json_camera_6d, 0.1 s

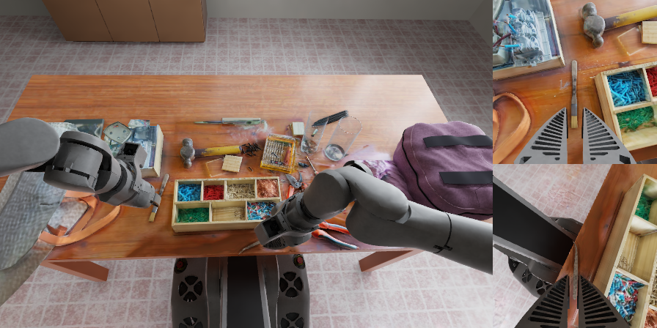R 52 204 710, -32 50 81, -44 -83 34, 15. L -263 105 729, -1 33 94, 99 15 -4, 27. Camera 742, 3 -52 -85
{"right": {"position": [0.052, 0.204, 0.710], "rotation": [-0.842, 0.242, -0.482, -0.436, -0.832, 0.343], "gripper": 0.015}, "left": {"position": [-0.263, 0.105, 0.729], "rotation": [0.152, -0.933, 0.325, 0.988, 0.146, -0.043], "gripper": 0.027}}

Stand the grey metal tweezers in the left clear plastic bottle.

{"right": {"position": [0.052, 0.201, 0.714], "rotation": [-0.851, 0.244, -0.466, -0.429, -0.833, 0.348], "gripper": 0.015}, "left": {"position": [-0.263, 0.105, 0.729], "rotation": [0.152, -0.933, 0.326, 0.988, 0.146, -0.043], "gripper": 0.026}}
